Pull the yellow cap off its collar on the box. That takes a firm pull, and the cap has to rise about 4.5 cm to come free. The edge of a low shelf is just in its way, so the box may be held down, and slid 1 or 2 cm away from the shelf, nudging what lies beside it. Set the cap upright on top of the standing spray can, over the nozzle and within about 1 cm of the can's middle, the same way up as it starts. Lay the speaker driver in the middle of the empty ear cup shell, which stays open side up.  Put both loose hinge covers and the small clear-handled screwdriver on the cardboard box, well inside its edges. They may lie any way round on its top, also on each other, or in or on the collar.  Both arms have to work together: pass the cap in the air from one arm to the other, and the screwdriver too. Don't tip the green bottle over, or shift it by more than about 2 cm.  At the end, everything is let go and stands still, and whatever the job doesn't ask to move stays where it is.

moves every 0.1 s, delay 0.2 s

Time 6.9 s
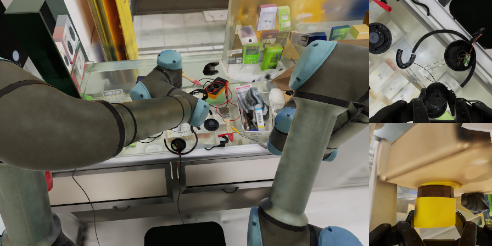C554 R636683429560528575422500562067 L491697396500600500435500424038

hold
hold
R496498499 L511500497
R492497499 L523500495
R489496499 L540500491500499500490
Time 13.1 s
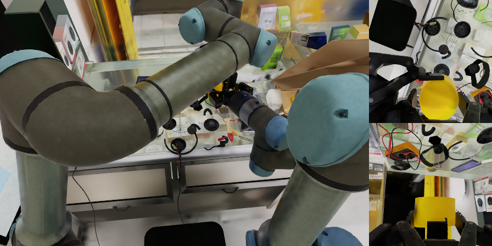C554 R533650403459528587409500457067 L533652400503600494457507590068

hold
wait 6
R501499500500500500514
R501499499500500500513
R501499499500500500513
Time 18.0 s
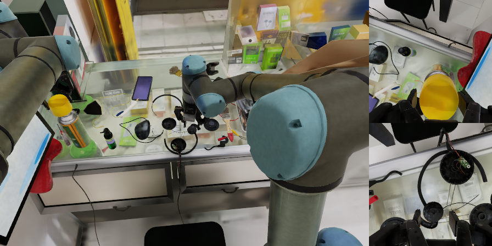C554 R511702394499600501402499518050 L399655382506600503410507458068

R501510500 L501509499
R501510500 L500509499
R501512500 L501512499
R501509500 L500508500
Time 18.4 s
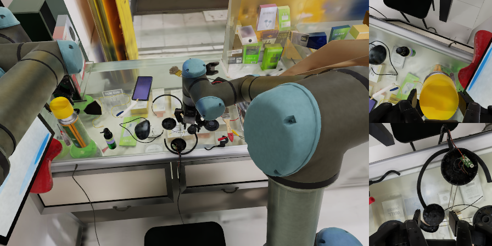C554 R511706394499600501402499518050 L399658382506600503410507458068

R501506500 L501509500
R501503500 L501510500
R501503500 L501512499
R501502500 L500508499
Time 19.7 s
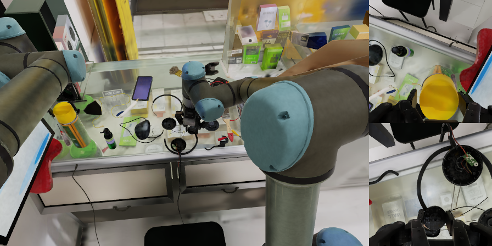C554 R512708394500600499402500519039 L399664382506600503410507458068

R500500500500500500461 L500500500500500500513
hold
hold
hold
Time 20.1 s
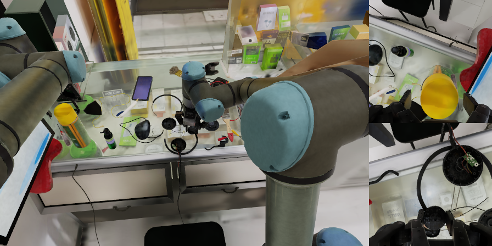C554 R512708394500600500402500519039 L399664382506600503410507458084

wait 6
R500490500 L500488500
R499479500 L500476501
R489469505500497500490 L499464506499501501500
R479468509500494500490 L498463511497501502500
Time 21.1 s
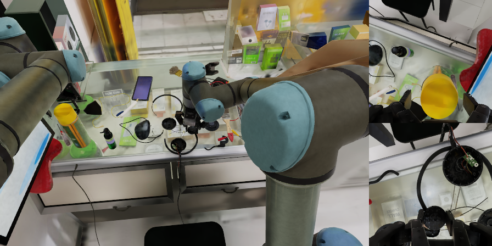C554 R512707394500600500402500518039 L399662382506600502410507458084

R466478514500490500490 L492479524492503505460
R461489515500488500490 L488496535487505506460
R463497514500488500490 L481517541484508505460
R470497511500490500490 L477526540483509503462
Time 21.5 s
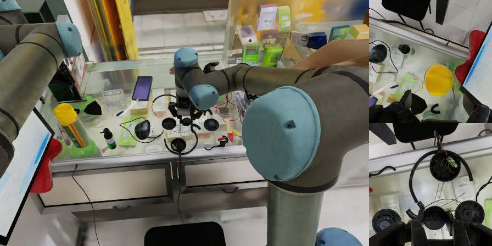C554 R504697398500600500401500510039 L397652388503600496409501459076

R484498506500495500490 L475542524484508502478
R493499502 L476550511485507502486
L481556495488505501500
L484555492489504501500
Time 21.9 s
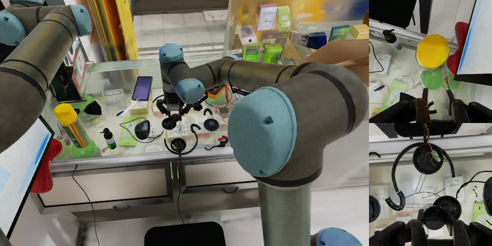C554 R494697401500600500400500500039 L390663400497597475405489470031

L490545490492502501500
L493536492494502501500
L497518495497501500500
L498508497
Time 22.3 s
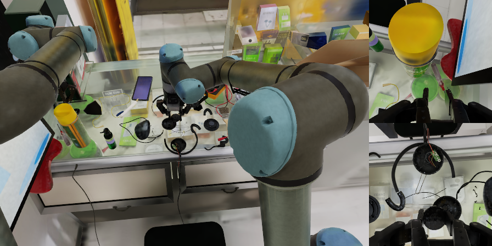C554 R494697401500600499400500500039 L384683397494593463404484477030

hold
hold
hold
R490503501 L492507501499505499500
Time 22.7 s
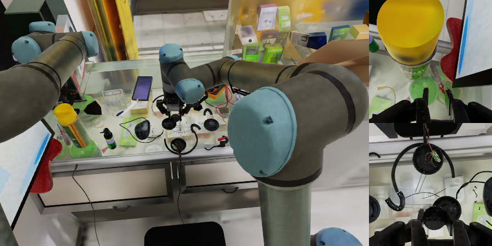C554 R494697401500600499400500500039 L384685396494592462404484477030

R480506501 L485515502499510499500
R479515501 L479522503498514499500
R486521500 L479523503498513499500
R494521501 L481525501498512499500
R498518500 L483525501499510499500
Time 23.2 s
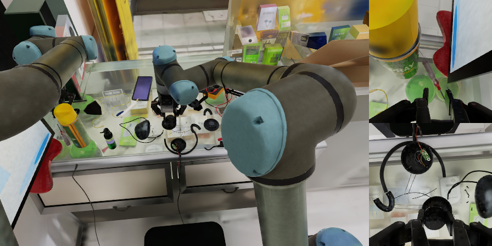C554 R489699401500600500400500500039 L379690397491592461402485489030

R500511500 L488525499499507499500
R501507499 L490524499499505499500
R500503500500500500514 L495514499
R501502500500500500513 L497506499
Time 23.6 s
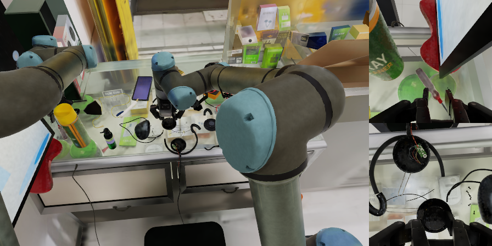C554 R487704401500600500400500500039 L373699397487591461401487501030

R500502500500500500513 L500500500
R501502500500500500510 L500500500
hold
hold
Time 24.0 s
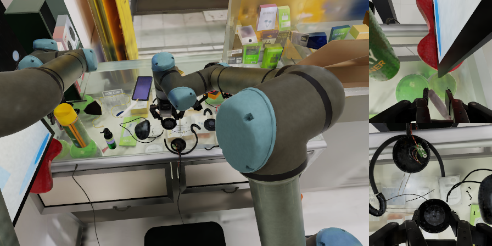C554 R487705401500600500400500500052 L372701397487591461401487503030

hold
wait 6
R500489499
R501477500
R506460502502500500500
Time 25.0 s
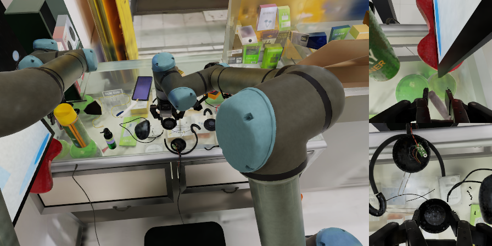C554 R488705401500600500400500500052 L372701397487591461401487503030

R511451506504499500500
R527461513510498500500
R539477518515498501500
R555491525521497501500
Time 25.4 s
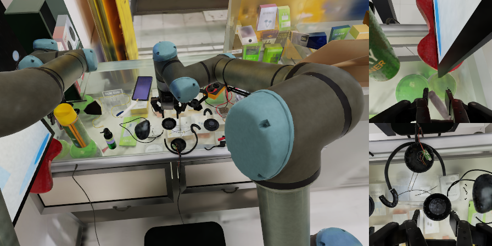C554 R491692402500600503400500499052 L372701397487591461401487503030

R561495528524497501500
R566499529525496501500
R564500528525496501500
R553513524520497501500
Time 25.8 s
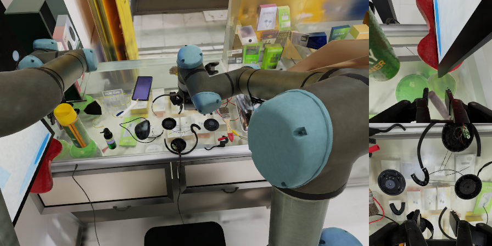C554 R510689411498596528400499495052 L372701397487591461401487503030

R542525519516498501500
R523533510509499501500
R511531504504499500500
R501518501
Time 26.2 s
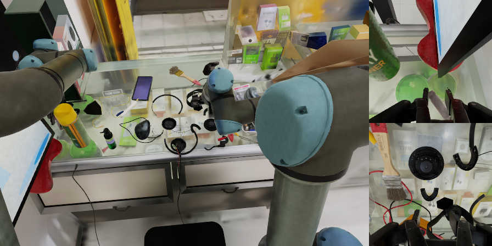C554 R530697420495585552400500491052 L372701397487591461401487503030

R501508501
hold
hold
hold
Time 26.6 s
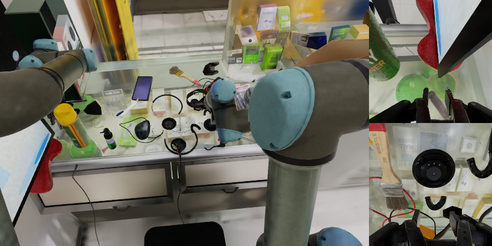C554 R530701420495585552400500491052 L372701397487591461401487503030

hold
R499503499 L500499503502496501495
R498507498 L500498506505492503495
R498509497 L500498508507490503495
R499509497 L499496507508489504500
R499508498 L499495509509488504500
R499509498 L499494510510486505500
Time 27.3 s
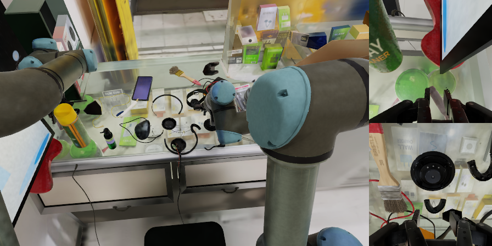C554 R530703420495585553400500491052 L372701399487593465402484493025

R499508498 L499495509509489503500
R500509498 L496497508511486505500
R500510499 L494498508513484506500
R500510499 L494498507512484506500
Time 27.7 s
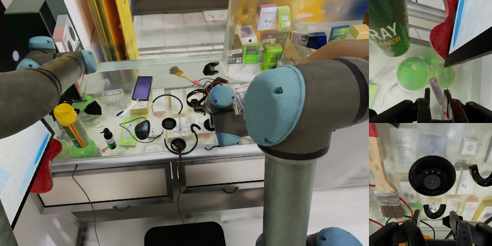C554 R530706419495585553400500491052 L372700403487596474405481476025

R500505499 L493499505512485506500
L491501504512485507500
L490502503512485507500
L492501504511487506500
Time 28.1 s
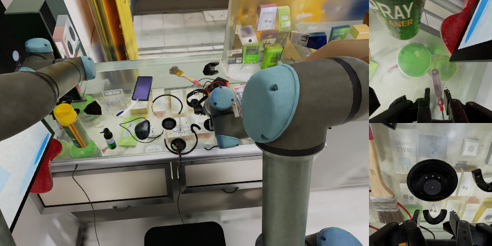C554 R530709419495585553400500491052 L370701405483598486413479455025

L493501504510487505500
L496500502507492503500
L498499501503497501500
L500498499
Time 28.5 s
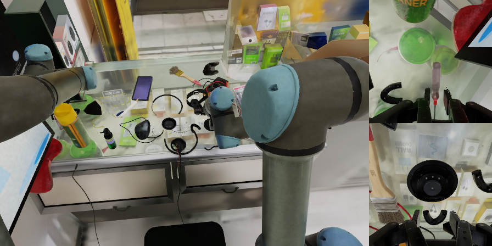C554 R530709419495585552400500491052 L367702407477597496425480437025

L500498500
hold
hold
hold
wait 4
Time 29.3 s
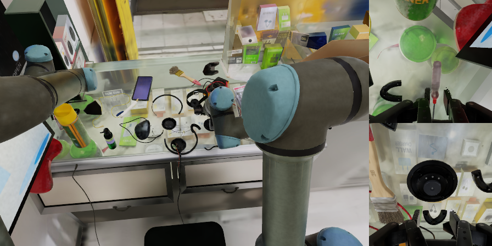C554 R530709419495585552400500491052 L367702407477597497425480437025

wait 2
R500500500500500500460 L499504499
R500500500500500500460 L499508499
R500500500500500500460 L498511498
R500501500500500500460 L499513498
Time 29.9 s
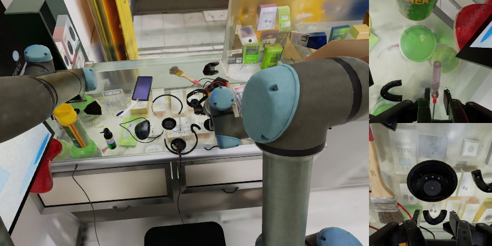C554 R530709419495585552400500491039 L367702407477597497425481437025

R500501500500500500460 L499513498
R500501500500500500460 L499512499
L499512498
L499512498
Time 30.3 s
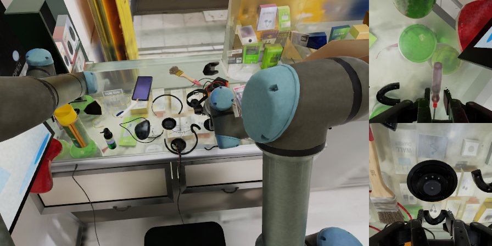C554 R530709419495585553400500491039 L367705407477597497425481437025

L500509498
L500506499
L500503499
L500503499
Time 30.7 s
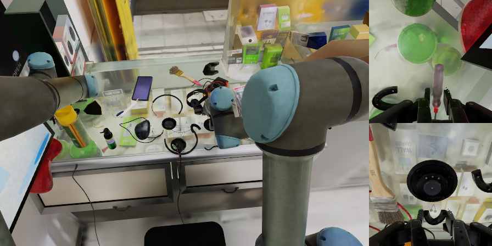C554 R530709419495585553400500491039 L366708406477597497425481437025

L500502499
L500502499
L499502500
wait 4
R500488500 L500501500500500500475
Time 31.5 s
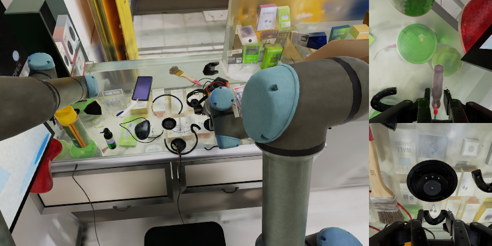C554 R530709419495585553400500491039 L366709406477597497425481437025

R500475500 L500501500500500500475
R506455496502501500490 L500501500500500500475
R512444492504501500490 L500502500499500500484
R530450478508502501490 L500501500499500500484
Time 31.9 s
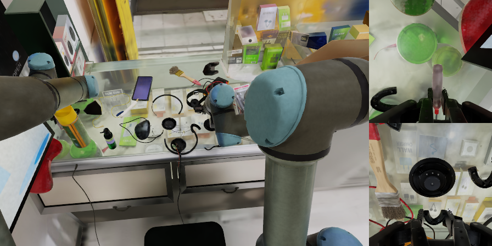C554 R530702419495585552400500491039 L366709406477597497425481437016

R542462468510503501490 L500501499499500500484
R553474459513504501490 L501501499
R555474458513504500490 L501501499
R560478458513504500490
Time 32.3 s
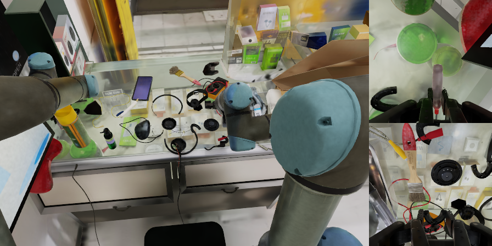C554 R543687408497579562400500495039 L366709407477597497425480437016

R562478461513505501490
R568483473510507501490
R573486484507509500490
R576492501503512500490
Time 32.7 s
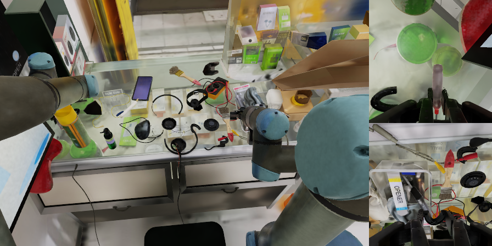C554 R566680393501568573400500501040 L366709407477597497425480437016

R576496510500513500490
R574500518498513500490
R573502520498512500490
R565508523499509500490
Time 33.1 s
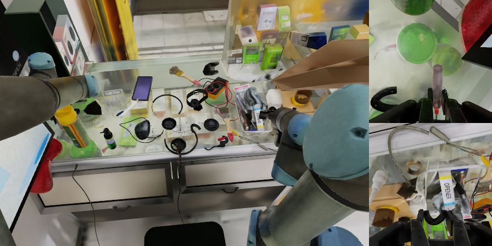C554 R594678395512567573401500517040 L366709407477597497425480437016

R559514524499506500490
R549520525
R545522525
R535522523
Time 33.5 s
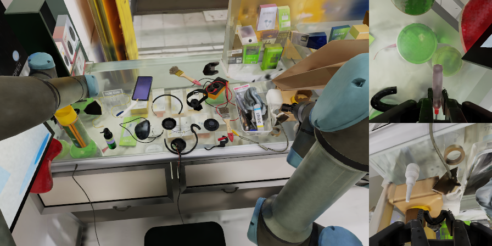C554 R616683404519569570403500526040 L366709407477597497425480437016

R529521521
R517517515
R510513511
R503506505
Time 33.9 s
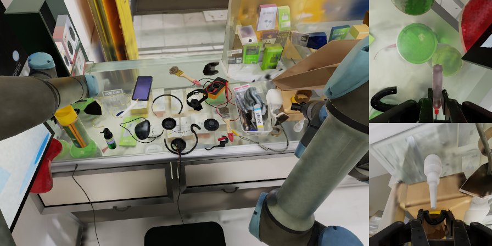C554 R627691411519569570403500526039 L366709407477597497425480437016

R501502503
hold
hold
hold
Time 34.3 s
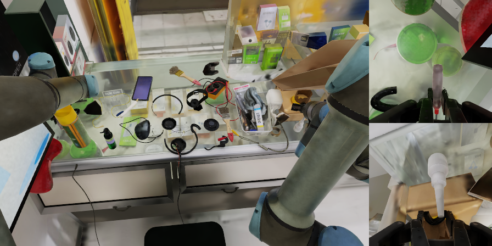C554 R627693412519569570403500526039 L366709407477597497425480437016

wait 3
R500499500500500500514 L502491500
R500499500500500500510 L503481502
R500498500500500500510 L506463506501500500490
R500497500500500500507 L509452510502500499490
R499490496 L514441511502500497490
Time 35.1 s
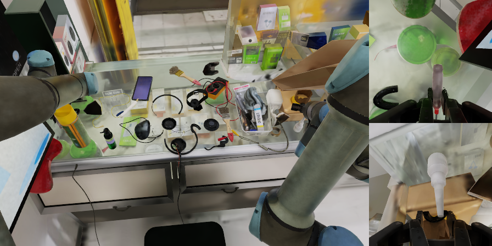C554 R627693412519569570403500526051 L367704407477597496425480437016

R498485492 L517437511502500496490
R485478484 L524434509504500495490
R474477479 L531434506505500495490
R455474471500501500500 L538434503506500494490
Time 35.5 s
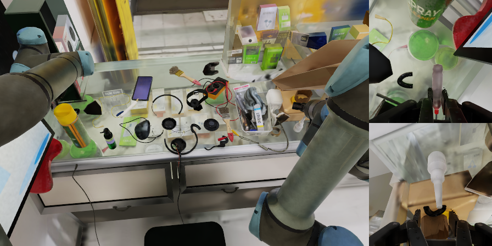C554 R626689411519569570403500526049 L372685410481598498424484437016

R446473466500503500500 L542435502506500494490
R434478465499510501500 L550441500506500495490
R431484468498516502500 L556447499506500496490
R426492472496524502500 L565461496504500497490
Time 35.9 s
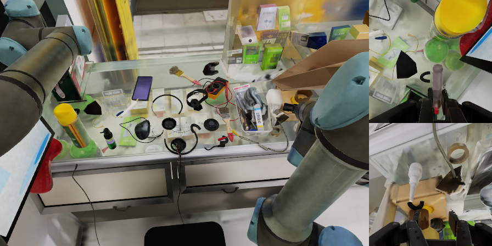C554 R610680400521569570404500528049 L385662411488599504424494436016

R426495474496527502500 L569471494502500498490
R424502479495529503500 L574482493
R424508481494529505500 L574486493
R425518488493530508500 L574489492
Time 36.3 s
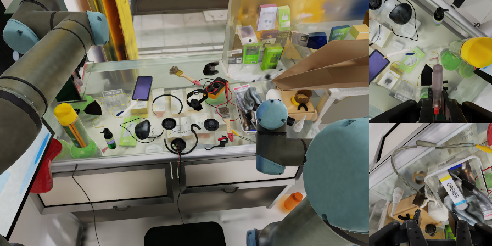C554 R583678390538573557417500555049 L409649410492599509424500435016

R426525492492530509500 L574489492
R440539496493524509500 L574489492
R452548497494519507500 L574489493
R475547498497510504500 L570489493
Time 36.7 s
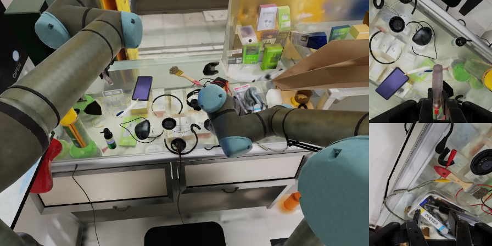C554 R556685386548581534443499582049 L436645408492599509424500435016

R488539500498505502500 L566488494
R499521500 L551491495
R500510499 L539493497
L519498498
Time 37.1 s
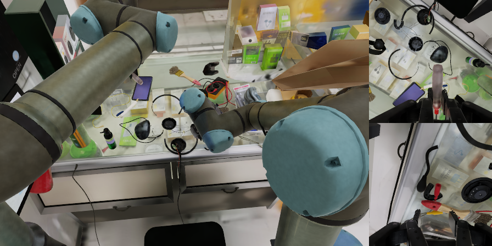C554 R547700386547585524454500589049 L461641405492599509424499435016

L508498499
hold
hold
hold
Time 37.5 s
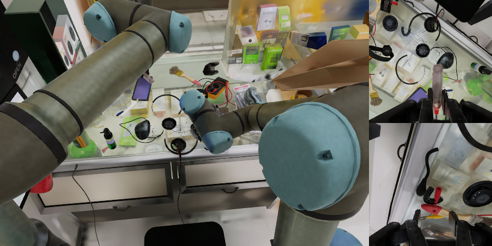C554 R547701385547585524454500589049 L468640405492599509424500435016

hold
R500504500
R499507499
R499509499
R499510499
R499511499
R498510499
R499510499
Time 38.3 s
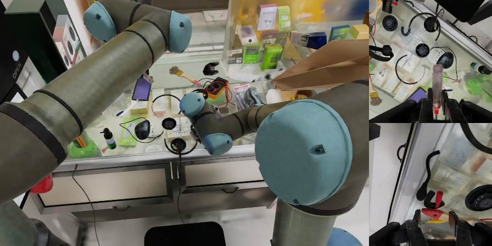C554 R547704385547585524454500589049 L468640404492599509424499435016

R499511500
R500510500
R500505500
hold
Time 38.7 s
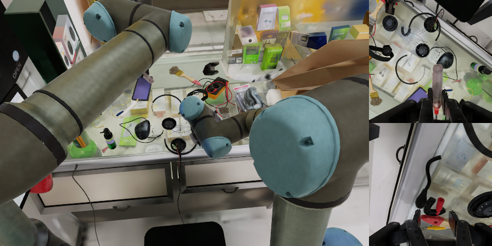C554 R547708385547585524454500589049 L468640404492599509424500435016

hold
hold
R500501500500500500460
R500501500500500500460
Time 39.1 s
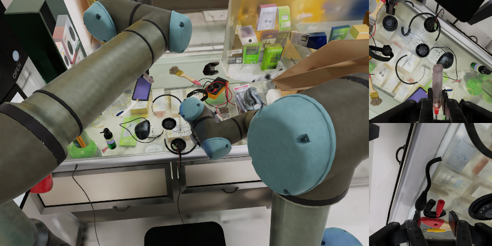C554 R547708385547585524454500589049 L468640404492599509424500435016

R500501500500500500460
R500501500500500500463
R500501500500500500463
R500501500500500500463
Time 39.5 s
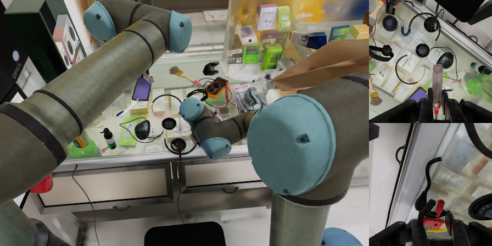C554 R547708385547585524454500589037 L468640404492599509424500435016

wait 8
R500489499
R500477499
R505456501502497498490
R510445504504493497490
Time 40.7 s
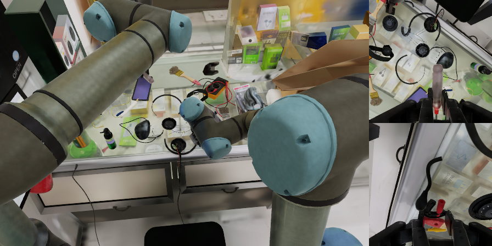C554 R547705384547585524454501589037 L468640404492599509424500435016

R528443506508482491490
R543451508511474487490
R558462510514469485490
R562468513513469486490
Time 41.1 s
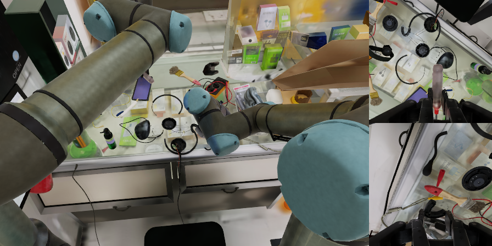C554 R553689386548580536442498581037 L468640404492599509424500435016

R567479515510473490490
R569486516508478492490
R570494518506483496490 L513502500
R570498518504485497490 L525504500
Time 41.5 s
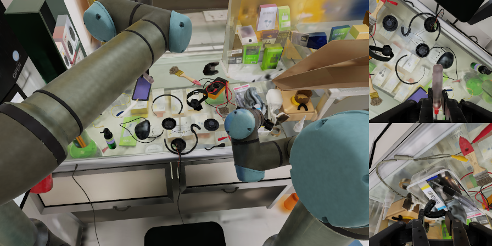C554 R579678392539564566414499552037 L468640404492599509424500435016

R567502521502487499490 L547508500
R564504523502489499490 L558510500
R555509527502493499490 L571511500
R549512530502496499490 L573512500
